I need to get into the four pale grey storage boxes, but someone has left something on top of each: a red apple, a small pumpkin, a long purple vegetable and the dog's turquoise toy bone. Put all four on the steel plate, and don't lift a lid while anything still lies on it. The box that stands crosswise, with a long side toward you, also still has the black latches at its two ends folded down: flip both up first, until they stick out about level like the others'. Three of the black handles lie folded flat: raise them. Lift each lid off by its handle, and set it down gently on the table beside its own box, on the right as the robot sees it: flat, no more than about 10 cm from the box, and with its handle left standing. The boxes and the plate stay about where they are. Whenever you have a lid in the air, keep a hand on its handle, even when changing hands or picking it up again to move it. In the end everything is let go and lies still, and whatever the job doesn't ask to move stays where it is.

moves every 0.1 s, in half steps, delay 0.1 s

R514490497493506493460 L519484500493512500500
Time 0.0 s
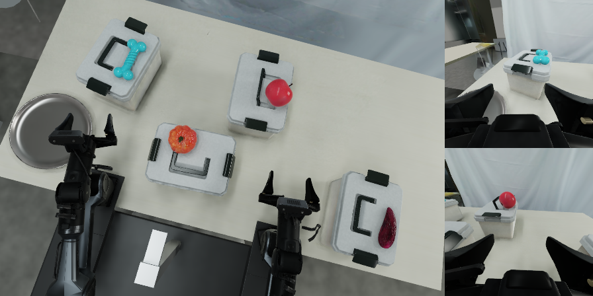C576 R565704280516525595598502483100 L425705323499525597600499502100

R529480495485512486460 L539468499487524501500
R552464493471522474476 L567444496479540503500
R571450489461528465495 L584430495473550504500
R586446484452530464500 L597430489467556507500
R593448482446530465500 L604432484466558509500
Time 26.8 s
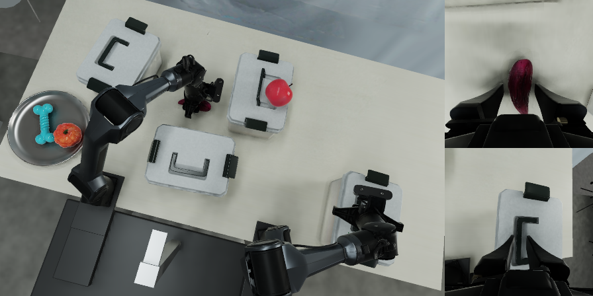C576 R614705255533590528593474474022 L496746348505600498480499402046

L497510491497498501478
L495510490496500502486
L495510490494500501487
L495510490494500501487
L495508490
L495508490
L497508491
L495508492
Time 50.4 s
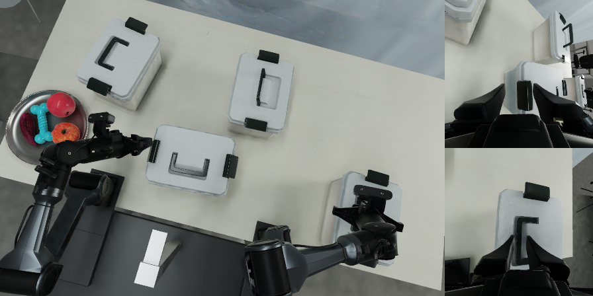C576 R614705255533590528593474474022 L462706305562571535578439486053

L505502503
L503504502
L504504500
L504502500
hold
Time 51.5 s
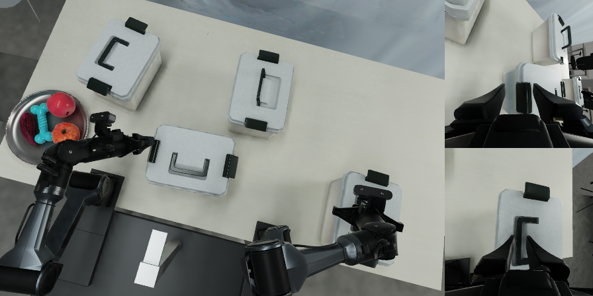C576 R614705255533590528593474474022 L463706306564568536575435489053

L529510492495502463500
L527510491496506469500
L524506492499506476500
L519502493500506486500
L514502493501504491500
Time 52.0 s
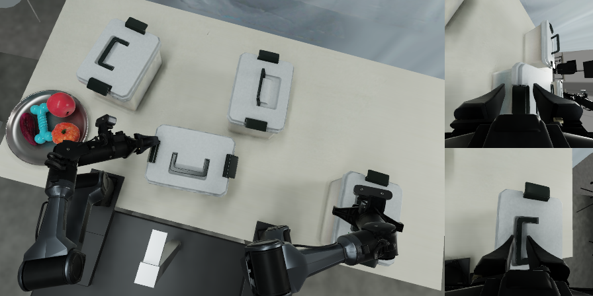C576 R614705255533590528593474474022 L468709306576555535560420493053

L509500494500504496500
L505500496
L504498498
hold
hold
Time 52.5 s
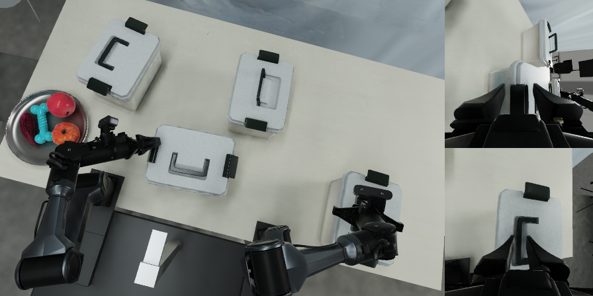C576 R614705255533590528593474474022 L469709306578553534559419493053

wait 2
L502500497
L503500495
L503500495501500498471
L502502497501500498471
L500500500500498500485
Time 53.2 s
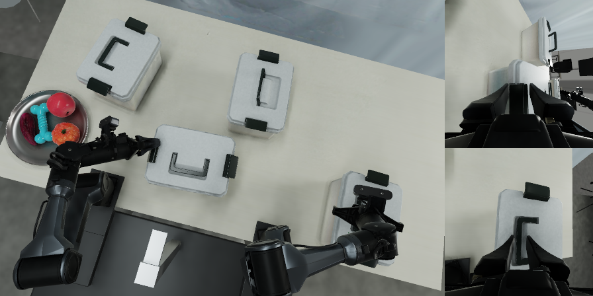C576 R614705255533590528593474474022 L469709305578553533558419492035

L500498500502500501490
L500498500502500501490
L498498499500498500490
L499496502503498507490
L499494502503500514490
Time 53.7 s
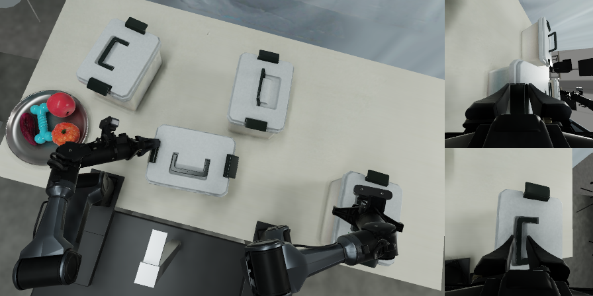C576 R614705255533590528593474474022 L469709305578553533558419492035

L498494503504500519490
L497494505505500522490
L496496507506498523490
L496496507505498525490
L494496506506498523490
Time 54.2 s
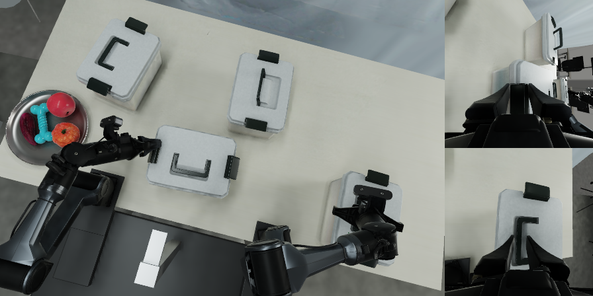C576 R614705255533590528593474474022 L470709304571563533568428491035

L493498507506498523490
L493498507508498522490
L493496510509498523490
L494496513509498523490
L494496513508498524490
